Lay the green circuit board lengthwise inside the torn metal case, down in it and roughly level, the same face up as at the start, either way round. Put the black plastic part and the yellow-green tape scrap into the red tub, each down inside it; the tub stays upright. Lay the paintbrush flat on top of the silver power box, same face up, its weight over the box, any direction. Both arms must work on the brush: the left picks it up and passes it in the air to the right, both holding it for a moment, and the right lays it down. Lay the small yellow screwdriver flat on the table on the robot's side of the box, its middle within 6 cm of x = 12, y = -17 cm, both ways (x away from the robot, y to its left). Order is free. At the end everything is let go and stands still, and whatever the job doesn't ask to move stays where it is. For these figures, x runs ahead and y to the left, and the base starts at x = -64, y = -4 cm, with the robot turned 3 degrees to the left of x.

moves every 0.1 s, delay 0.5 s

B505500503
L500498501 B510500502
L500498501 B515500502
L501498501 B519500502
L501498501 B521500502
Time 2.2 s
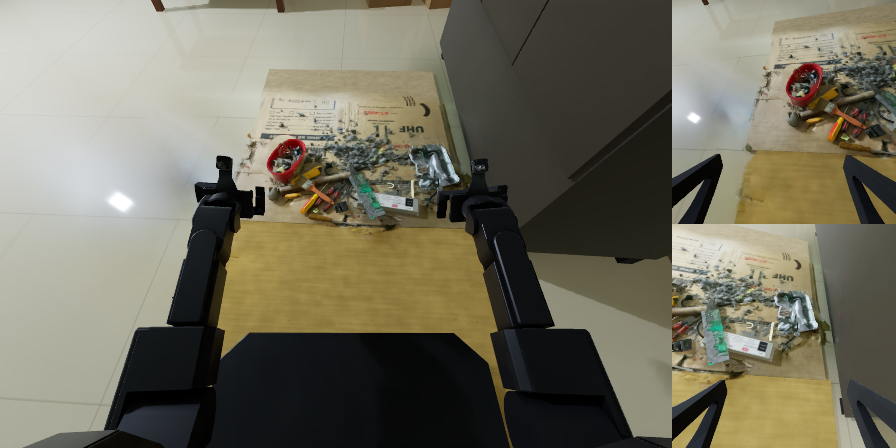C560 R578632349511555583599483499099e582607232 L438628351490551586599516502099e434607233

L500498501 B521500502
L500498501 B521500502
B521501502
B521501502
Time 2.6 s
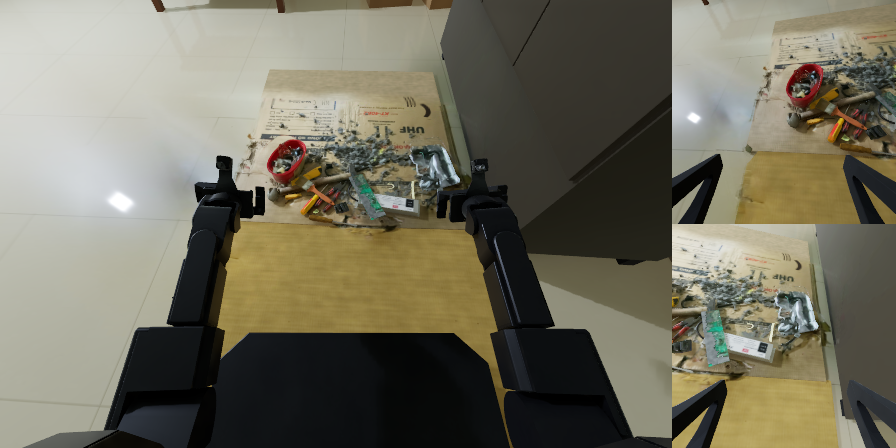C561 R575629347510555583599483499099e580604230 L436625349490551586599516502099e432604231

B521501502
B521501502
B521501502
B521501502
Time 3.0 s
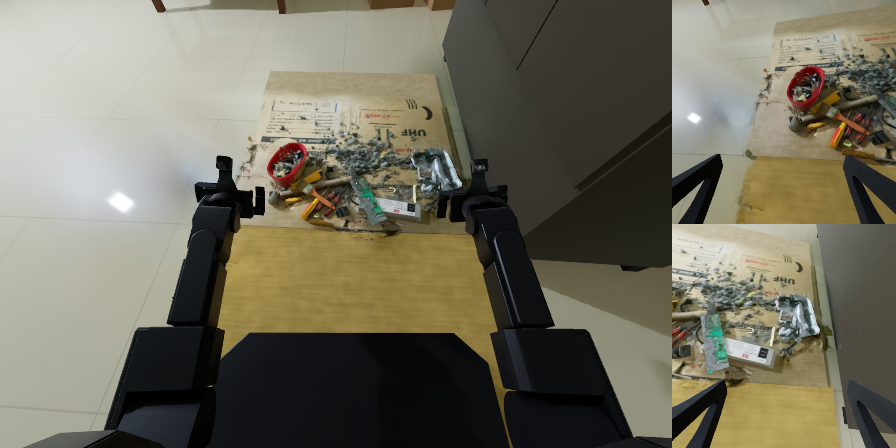C560 R576632350511555583599483499099e580607233 L436628353490551586599516502099e432608234

B521501502
B521501502
B521501502
B521501502
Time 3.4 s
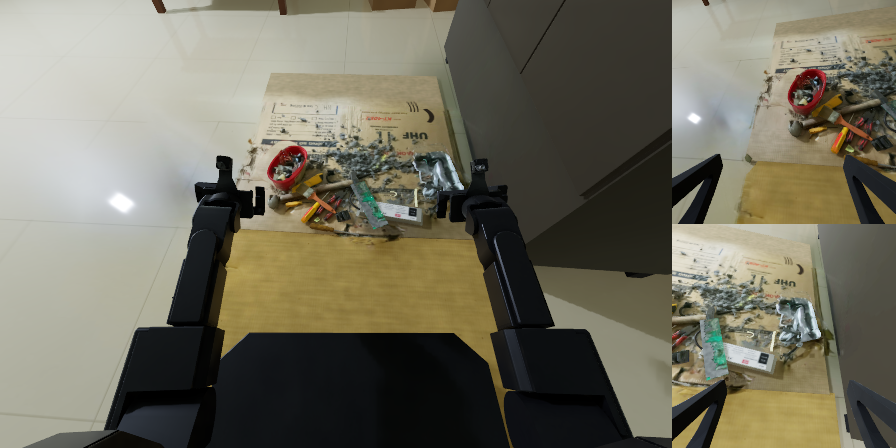C560 R575627353511555583598483499099e579603236 L436624355490551586599516502099e431603237

B521501502
B521501502
B521501502
B521501502
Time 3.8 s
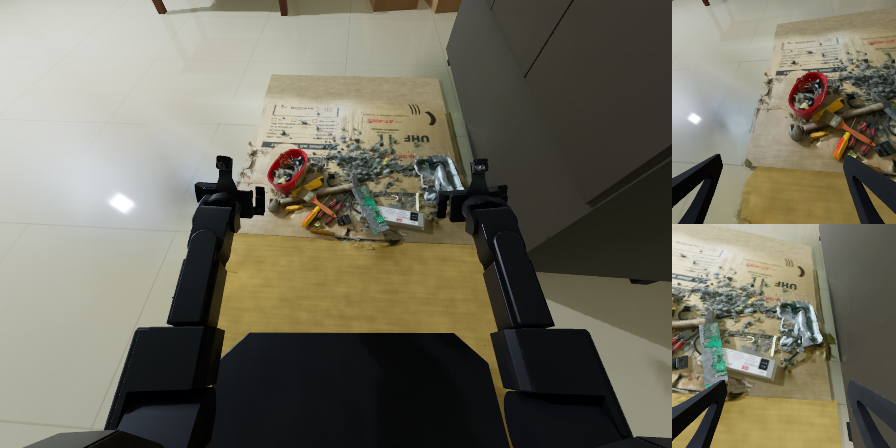C560 R578632347511555583599483499099e582607230 L438628349490551586599516502099e434607231

B521501502
B521501502
B521502502
B521502502
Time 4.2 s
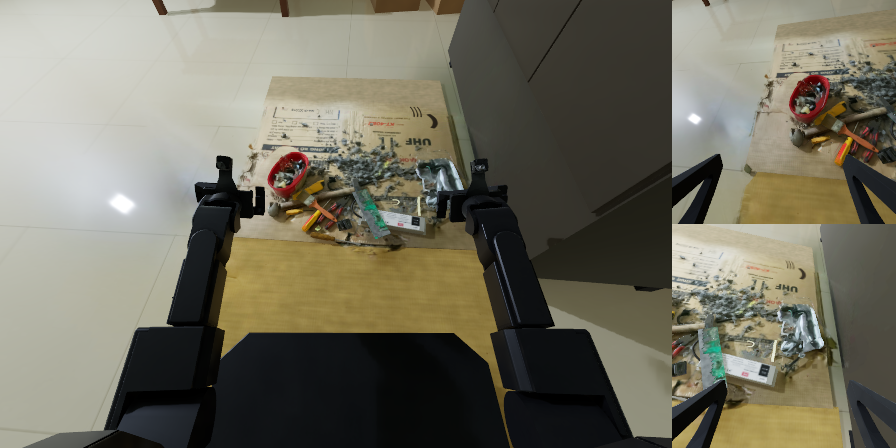C560 R575630346512555583598483498099e578606229 L435627350491551586599516501099e430606231

B521502502
B521501502
B521501502
B521501502
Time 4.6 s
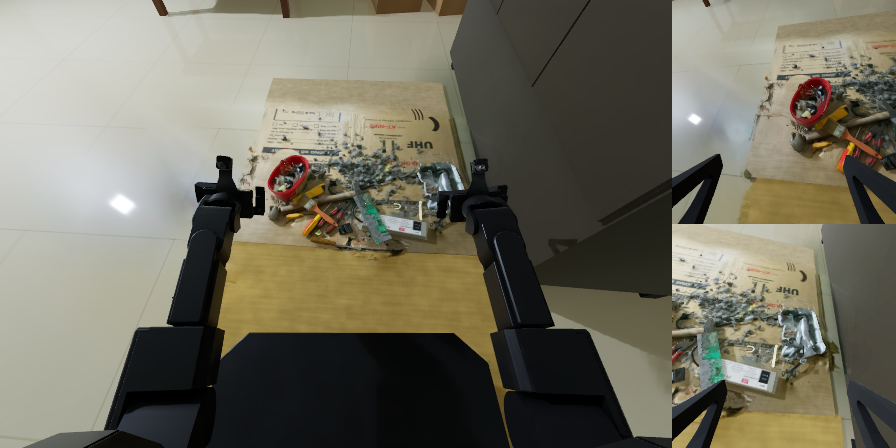C560 R580632347511555583598483499099e584607230 L441628349490551586599516502099e436607231

B521501502
B521501502
B521501502
B521501502
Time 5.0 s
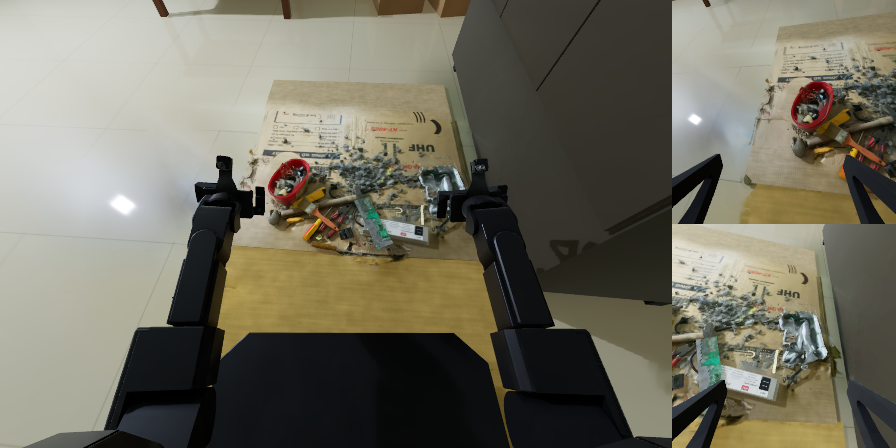C560 R575634348511555583599483499099e579609231 L435631350490551586599516502099e431610232

B521501502
B521501502
B521501502
B521502502
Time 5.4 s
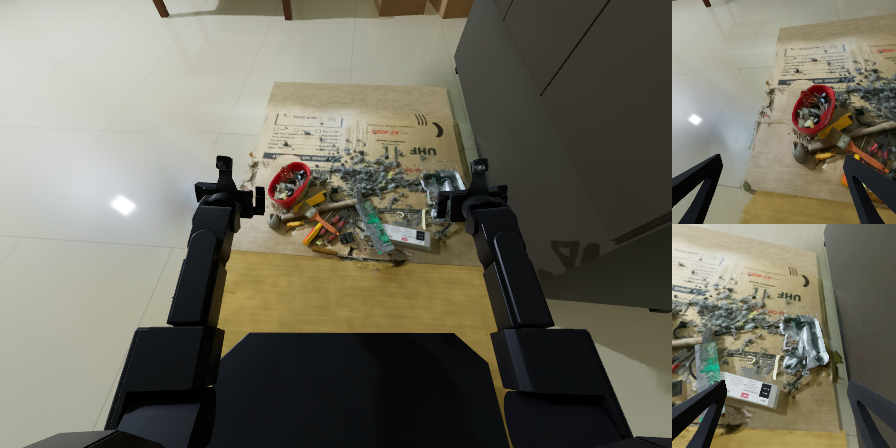C559 R580629351510555583599483499099e585604234 L441626353490551586599516502099e437605234

B521502502
B521502502
B521501502
B521501502
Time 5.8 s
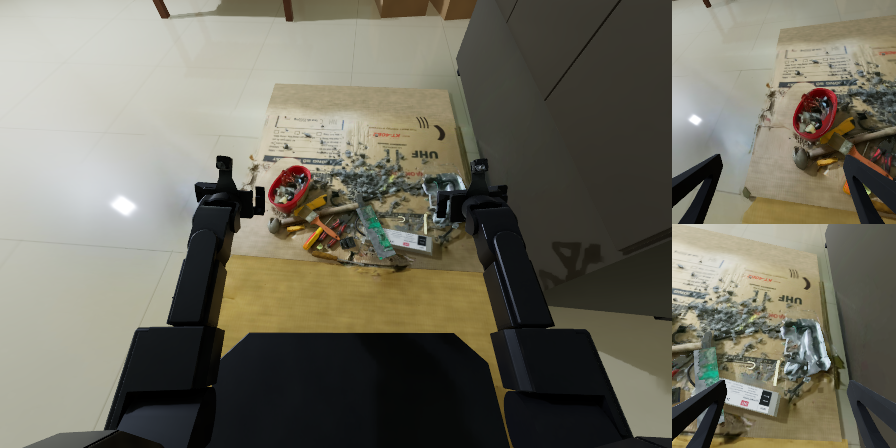C559 R575631351510555583599483500099e581606234 L435627352489551585599516503099e432606233

B521501502
B521501502
B521501502
B521501503
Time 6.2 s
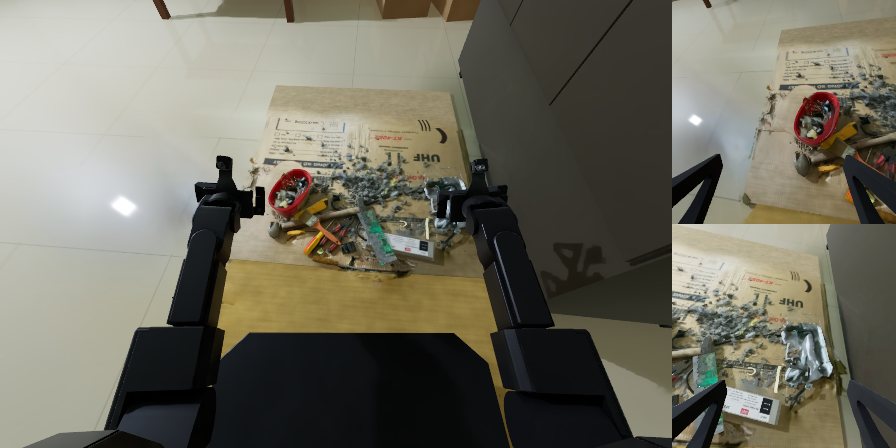C560 R574632349511555583598483498099e578607232 L435629352491551586599516501099e430608234

B521501502
B521501502
B521501502
B521501502
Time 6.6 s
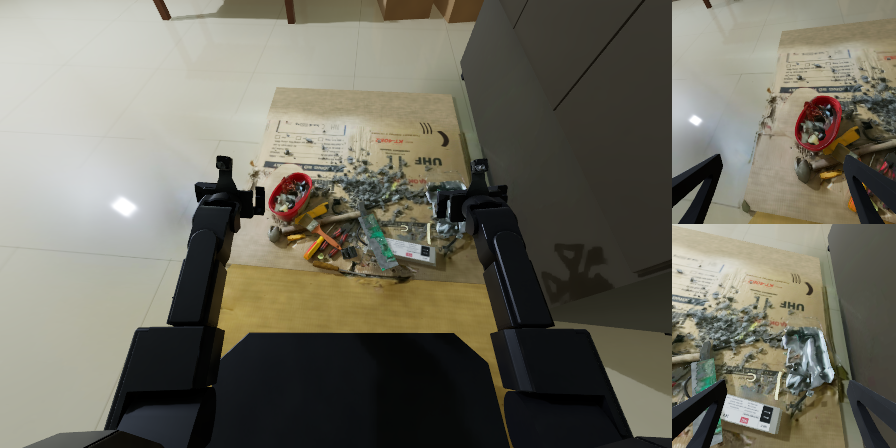C560 R579627348511555583598483499099e583602231 L440624350490551586599516502099e435603232

B522501502
B522502502
B522502502
B521502502
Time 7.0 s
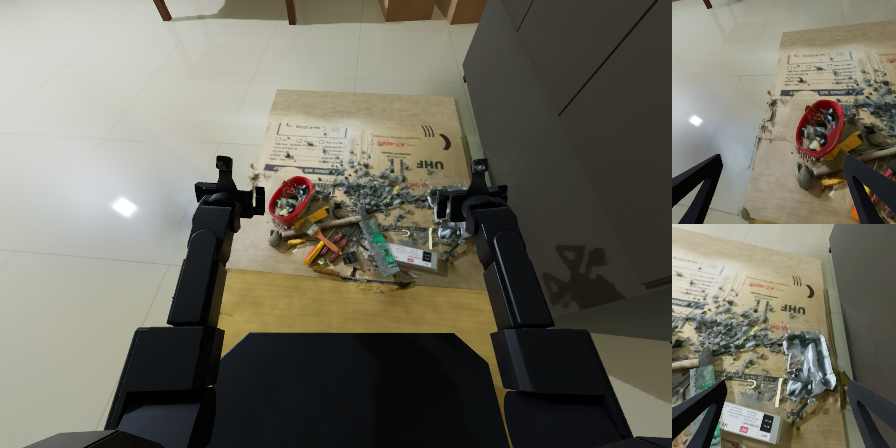C560 R576630346511555583598483498099e580605229 L437627350490551586599516501099e432606231

B521501502
B521501502
B521501502
B521501502
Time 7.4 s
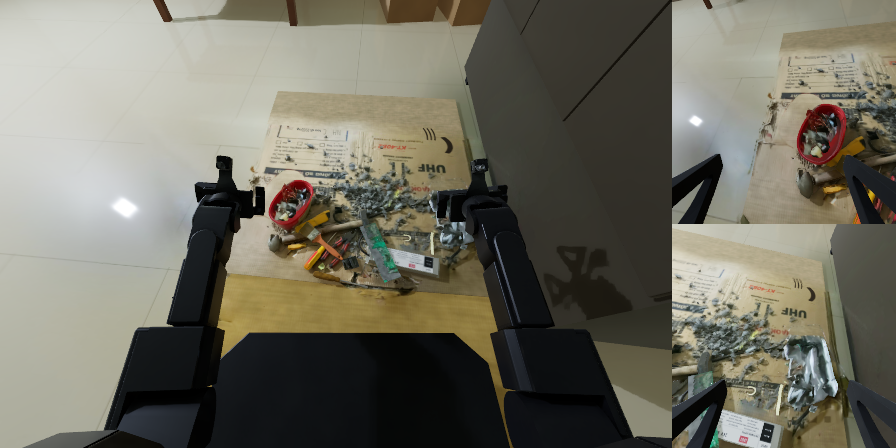C560 R577632349511555583599483499099e582607232 L438628351490551586599516502099e433607233

B521501502
B521501502
B516501502
B511501501
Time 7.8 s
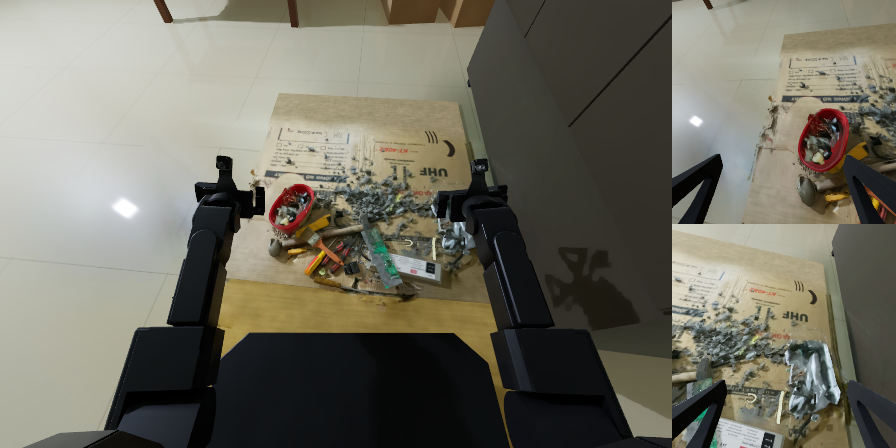C560 R573635349511555583599483499099e578611232 L434632352490551586599516502099e429611233

B506501501
hold
hold
hold
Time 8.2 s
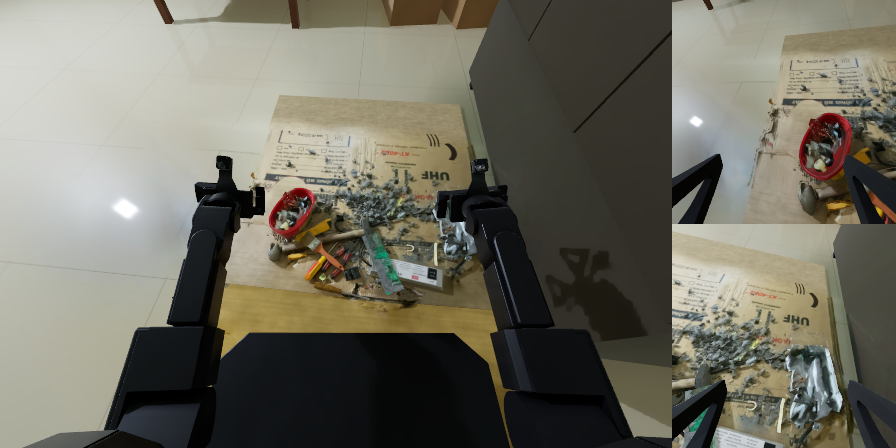C560 R576635348511555583598483498099e580610230 L437631350490551586599516502099e432610231

hold
R492511496496499500500 L503507502496497498500
R484522493491498500500 L506515505491495497500
R482524493491498501500 L512522510488493495495
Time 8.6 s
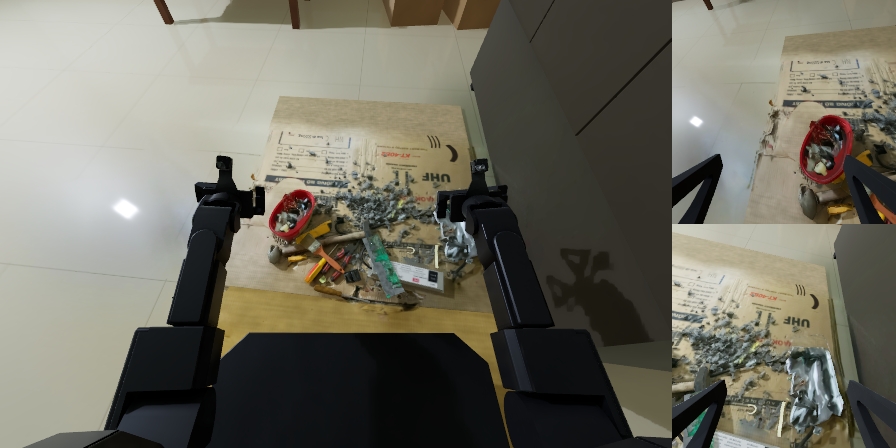C560 R576630348511555583599483499099e580605231 L436626351490551586599516502099e432606233

R483520495494498501500 L516526513486491493495
R482522493492498501500 L517530512484490492494
R479528491489497501500 L517531511484490493500
R474532491489497502500 L514531510484490493495
R473531492489497501500 L513533510483490492500
R474530493489497501500 L513533510483490493495
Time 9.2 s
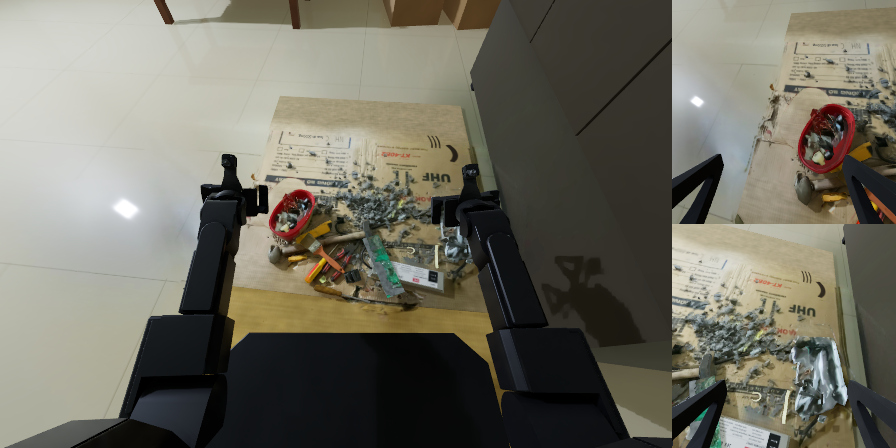C560 R573635347510561578599483501099e579606232 L437632352485562577599513509096e436606238

R475529493489497501500 L514532509483490493500
R476530492489497501500 L516533508482490492495e509480543
R474530492489496501500 L516534507482490492500e507475547
R474531491489497501495 L515534507481492494495
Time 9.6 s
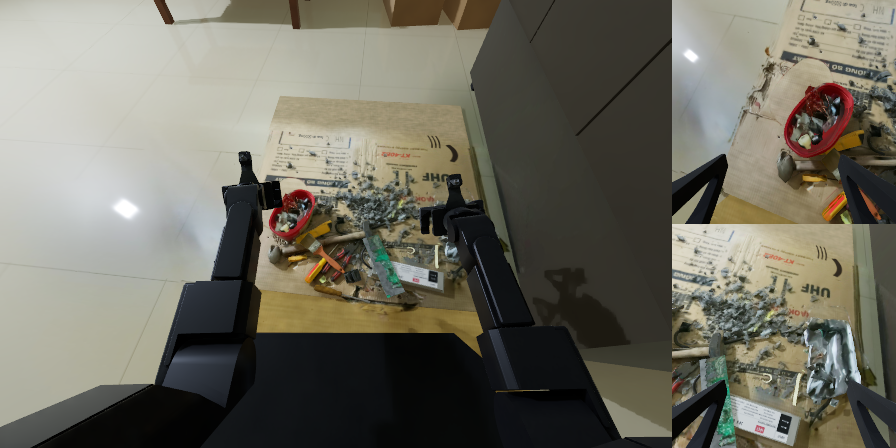C560 R567645343507571570599484506099e577606232 L442643356482578559598507520090e445604250

R475530491489497501495 L518535505481492493500
R474530491488497501500 L518520500480491491495
R482519495492498501500 L513515493485494494500
R489508499497498501500 L508522493493498497500e496477529
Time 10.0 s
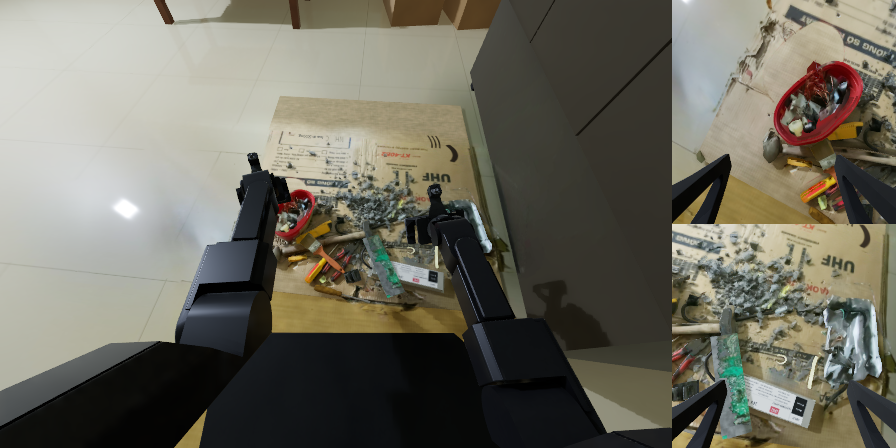C560 R559656339504581559598487511099e573606235 L446654360482591538594504535084e449597266

R487512496495498501500e497511504 L505517487491496495500e494484522
R489512499e498514503 L501517484489497498500e496497514
R491511501e499516502 L492510497495500502500e497505508
R494507503e499517500 L491507506e497511504
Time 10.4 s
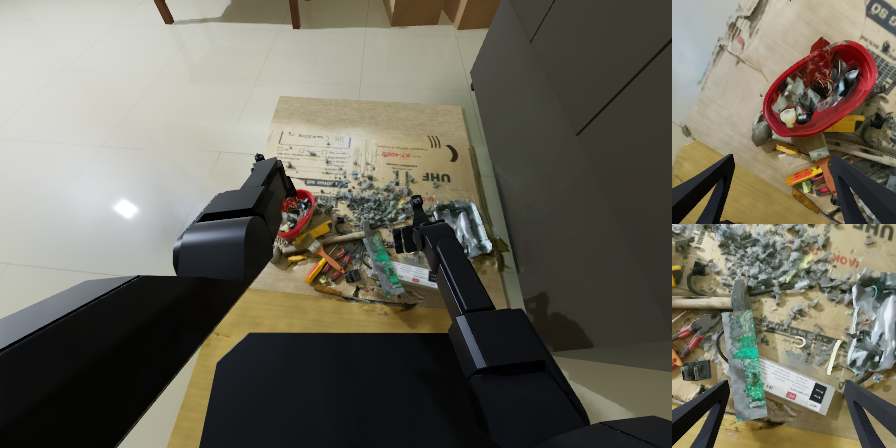C560 R552667336502588547598489516094e570607239 L450662365486597517590505544078e450583287

R495505503e500517500 L491512502e498515501
R495503504e500517499 L492513502
R495503503e501516499 L492513502
R496504503e502516499 L493516502e498513502
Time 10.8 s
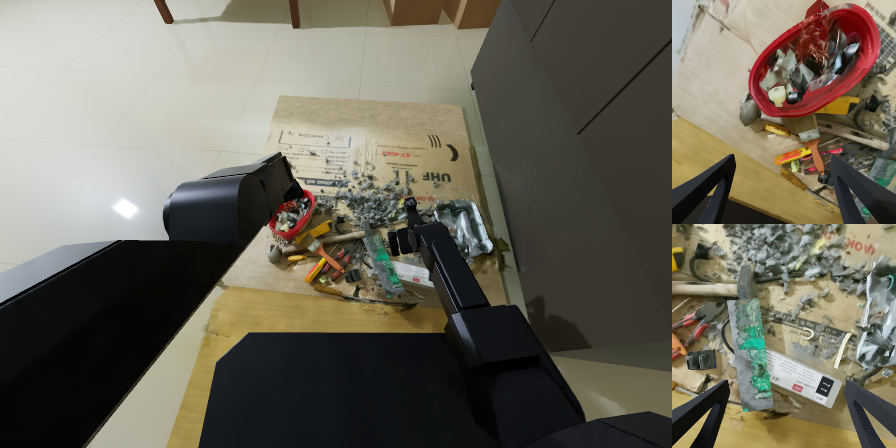C560 R550668334501591541598490518094e569607240 L455664361492599507588504548077e450574295

R497505502e502516498 L494517501e498507507
R491516497497499500500e498516503 L491507496493497500500
R491515497e498516502 L491503499494496500500e496505508
R493513498e499516501 L491503506e497507506
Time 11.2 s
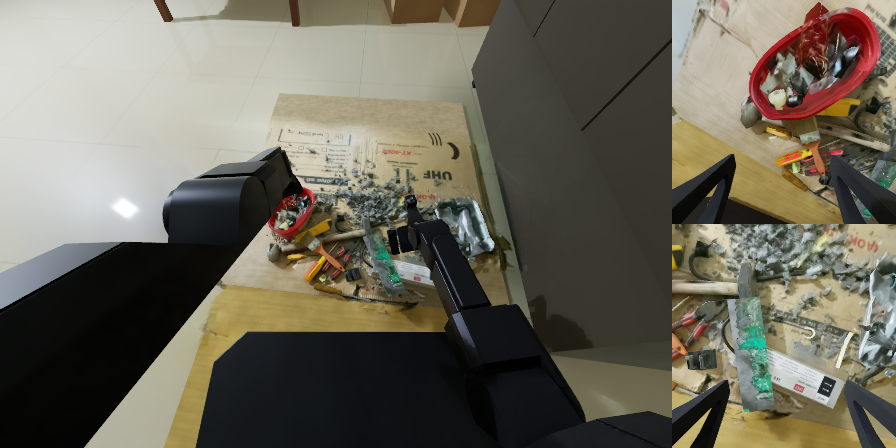C560 R549668333502591541598491517094e568609239 L455664362492599506589504546077e450576295

R497509501e500516500 L492508504499500501500e497511504
R497507501e501516500 L492511502
R497504502e501516499 L492513502e498515501
R497505502e501516499 L492514502e498516500
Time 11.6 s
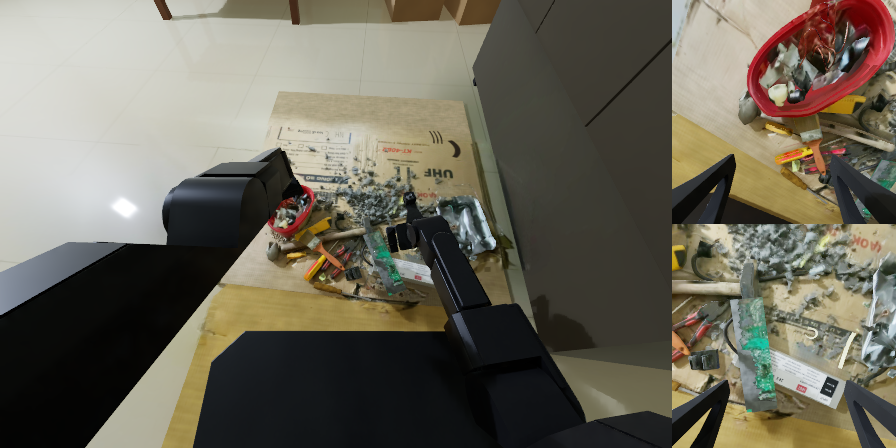C560 R548668333501592540598491519094e569611239 L455665359493600502587505549077e450577294

R498506501e502516499 L493514503e499516500
R499506500e502516499 L494514502e499517500
R501505500e503516499 L496514502e499517500
R495517496496499500500e499516503 L496506499496495497500e496509504
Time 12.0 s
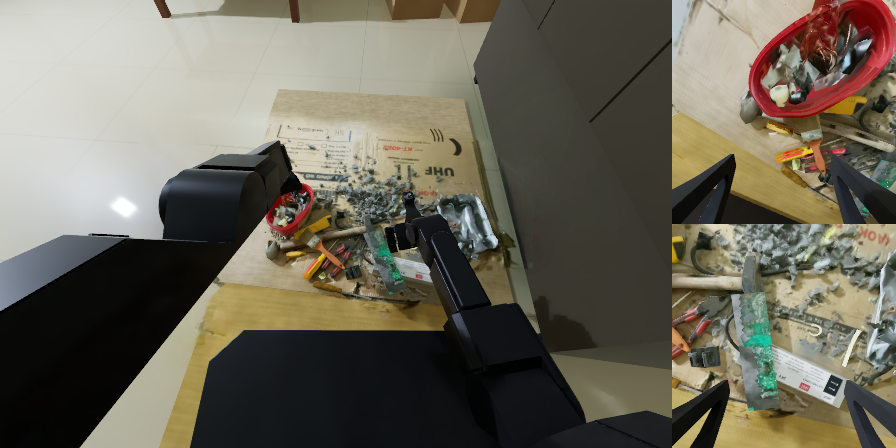C560 R547662335501592538598491519094e569606242 L455658363493600500587506549077e450570299

R495517496496499500500e499516503 L496503500495495497500e497508505
R497514497e500516502 L493502507499497500500e497507506
R499509500e501516501 L492505506e498510504
R499508501e501516501 L493511500498499501500e498513502
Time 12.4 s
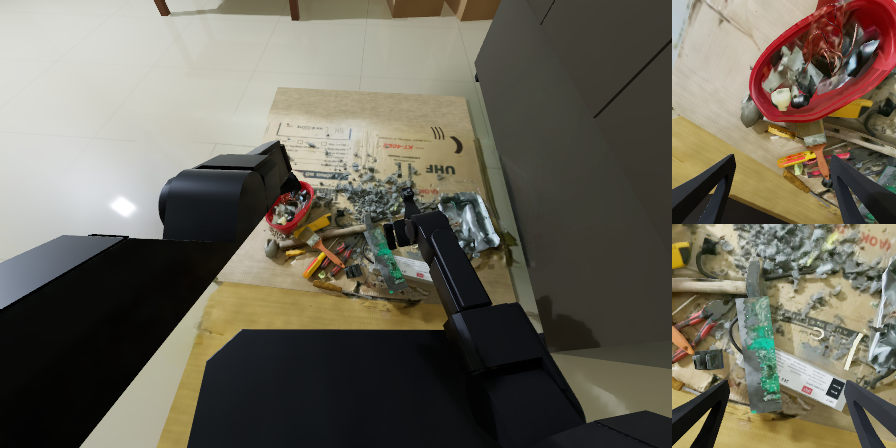C560 R549659333500592539598492520094e573607240 L457659360492600500587507549077e453570296

R499505502e502516501 L492513501
R500503503e502516501 L492515502e498517500
R502505502e502516501 L492515502e498518499
R503506502e503516500 L495517501e498520497
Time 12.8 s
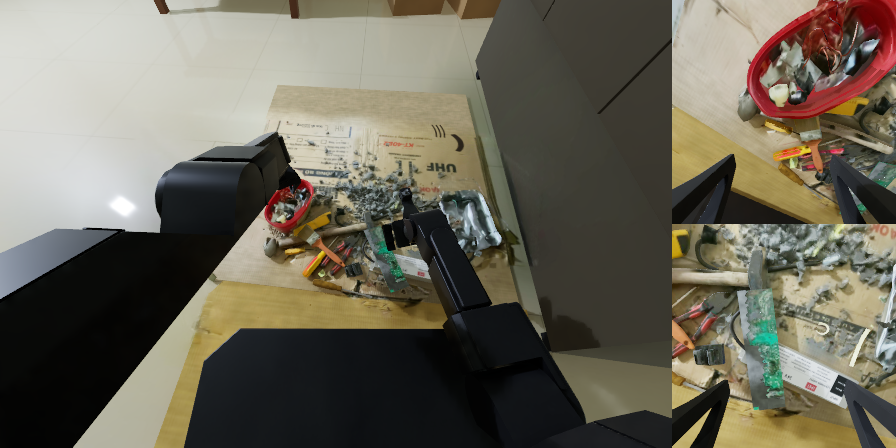C560 R546660332500593536598492520094e570608240 L456656362495600495585506552077e451570299

R503507501e503516500 L497518501e498519498
R497518498496499500500e500515504 L497506500497496498500e497511503
R497518498496499500500e500515504 L496505501497496498500e497510504
R496514499e499516504 L494507506e497512503
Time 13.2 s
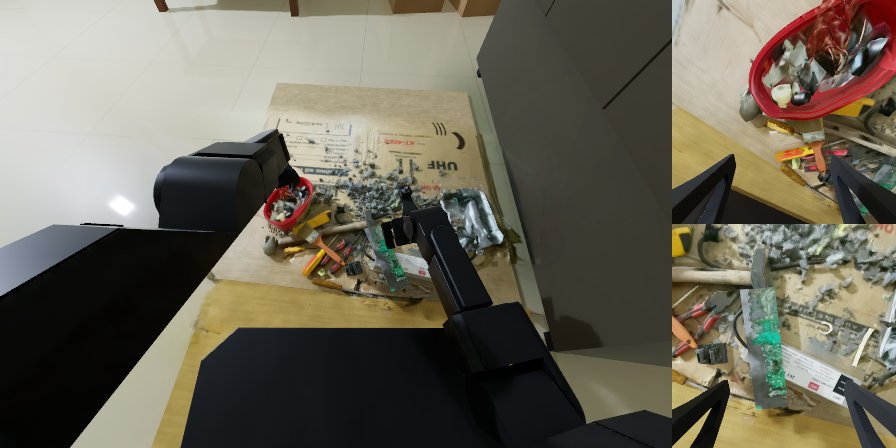C560 R545655334499594535598493521094e571607242 L456653363494600493585509552077e451567301

R498510499e500516502 L492510505e498514501
R498508500e500516501 L491513502e498516500
R499506500e501516501 L492514502e498516500
R499504501e501516501 L492514501e498516500
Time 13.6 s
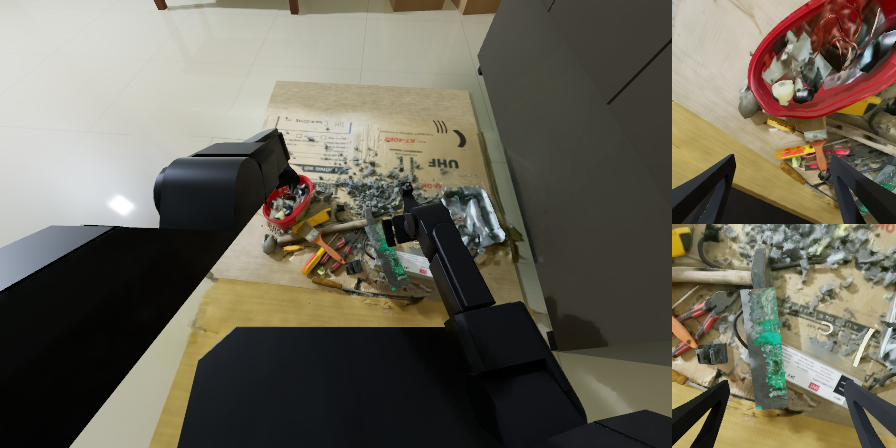C560 R545651335500594534598493520094e569604243 L456650364496599490585509552077e451565303

R492514498497499500500e498515505 L493503500496497500500e497508505
R493515498496499500500e499515505 L492501501496497500500e497507505
R495511500e499515505 L491505505e497510503
R498509500e500516502 L492511504e498514501
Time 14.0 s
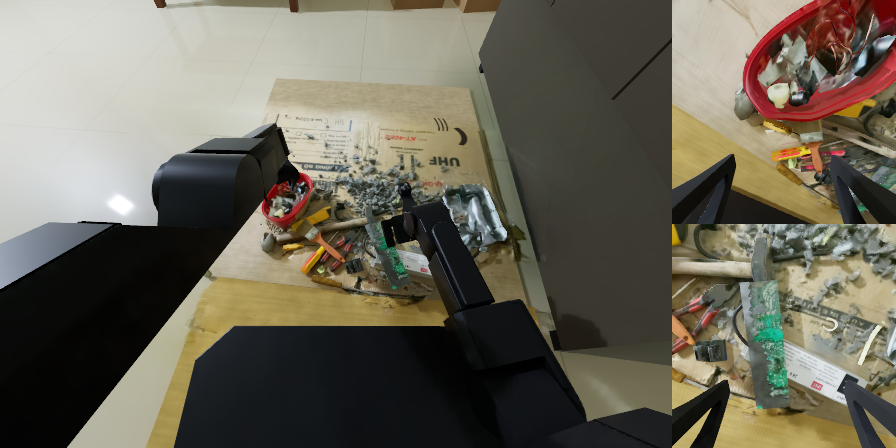C560 R544656334498595532597494524094e572609244 L455653362497600491583508556077e451569300

R499508499e501516501 L493515501
R499506500e501516501 L493515501e498516500
R500504501e502516502 L493517501
R495517499496499500500e499512506 L493515486504500501500e506577453
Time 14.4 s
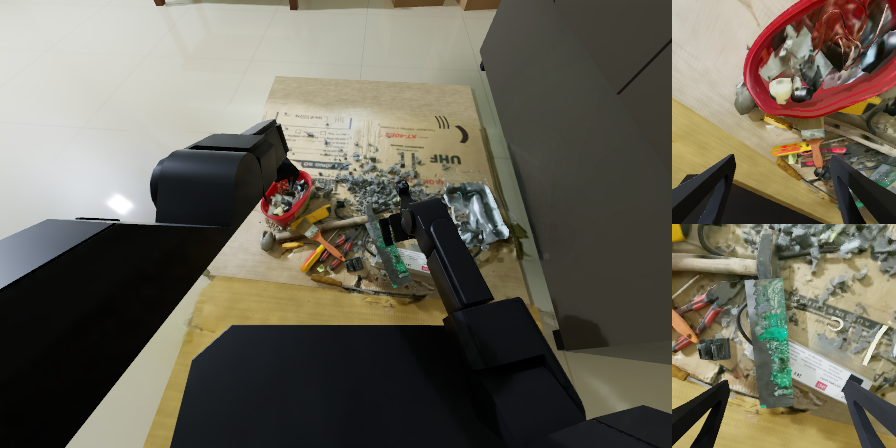C560 R541651329499595530597494522094e569606240 L455647359498599486583509555077e449564299

R491528496492498500500e496508511 L493512473509500502500
R491532495490498500495 L503514461515496496500e507602411
R492528492491498500495 L497503459517498500500e506583414
R490519494493499501500 L500491467519498498500e504562425
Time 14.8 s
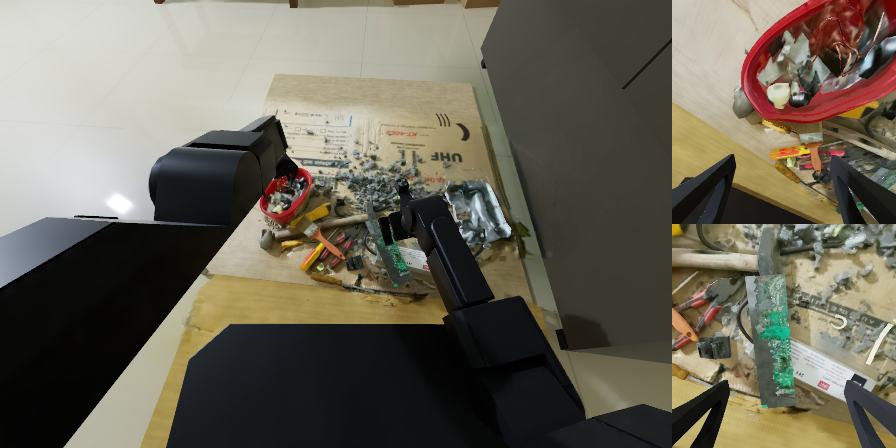C559 R548649336498596528597495523094e577605248 L461646366498599487582509556077e456566303

R489514496494499501500 L500486473518498499500e503544438
R489509497496499502500 L503488482512499499500
R489508497496499502500 L504494487507500500500
R490509496496499501500 L505493497506500500500
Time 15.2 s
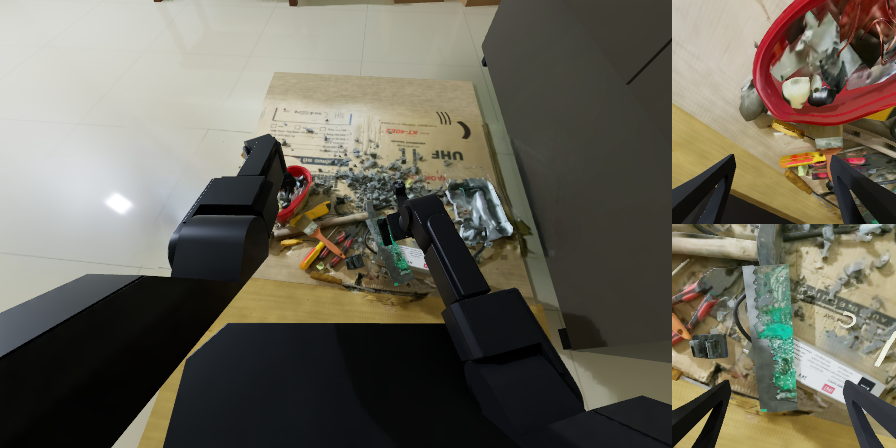C560 R537655331499598522597496525091e566606246 L448652353496599490583509555077e445586284

R491509497496499501500 L505494495506500500500
R490508497497499502500e500499506 L506501489503501500500e496507485
R490507497497499502500e500499506 L505502489503501499500e494506486
R495507497497499499500 L503499493504502501500
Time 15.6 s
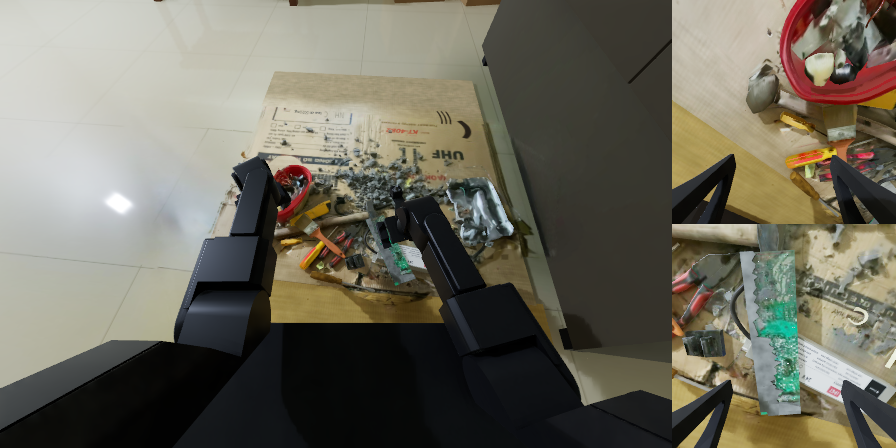C560 R536655326499598517597497526089e565602244 L447647339496600505582500557077e445597260

R501508498496500499500 L497498493504500501500
R499508497496500500500 L498500493
R499505498 L498500496
R498504497 L498500499e491500499
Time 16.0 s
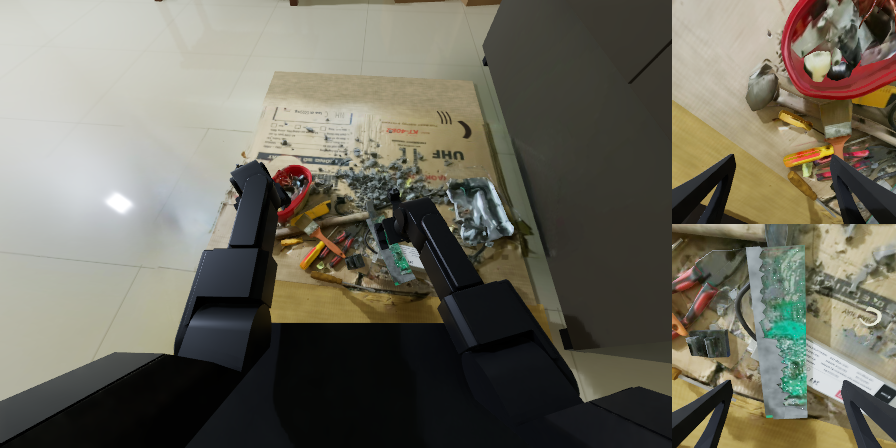C559 R541661330496599515596499526089e572605249 L456648341497599511582496557077e453603260

R497503497 L498499500e491500500
R497502498 L495499500501501503500
R497502498 L497500500
R497502498
